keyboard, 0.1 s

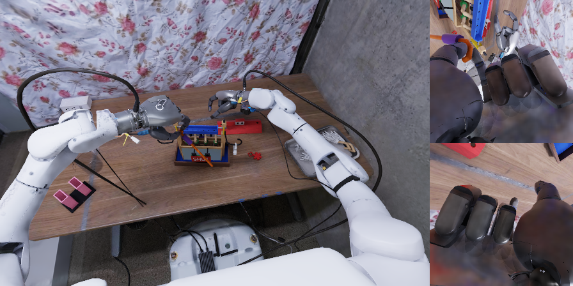R -12 717 653, -52 83 -19, 15 -13 -98, 36, tips -47 -133 237, -47 -180 242, -20 -140 138, -1 -141 133, 16 -150 128. L -109 552 422, 10 94 33, 55 -33 77, 4, tips -78 154 209, -78 172 214, -43 153 124, -25 150 119, -9 162 112. Camera 878, 0 83 57, 100 0 0

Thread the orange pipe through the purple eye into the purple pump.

R> x1 L> d7 r1 s1 i2 e3 j2 x4
